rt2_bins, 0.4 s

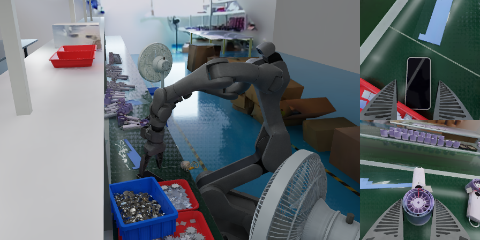R 490 -338 83, 76 12 -64, 26 -96 12, 74. L 414 201 61, 17 -19 -97, -76 -65 -1, 95. Base. Camera 286 1575 816, -1 -94 -34, -100 1 0

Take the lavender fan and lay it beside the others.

0 143 71 122 141 143 49 122 127 129 127 130 130 130 52 128 128 128
